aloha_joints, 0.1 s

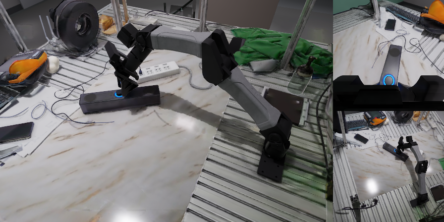R joints -7 146 138 -52 -38 -45, 582 11 77, 47 57 -68, 76 -65 -2, 55. Camera 127 512 645, 32 -60 -73, -89 -45 -2
[-0.119, 2.544, 2.413, -0.907, -0.667, -0.784, 0.75]

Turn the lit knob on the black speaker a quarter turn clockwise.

[-0.107, 2.552, 2.424, -0.897, -0.647, -0.767, 0.76]
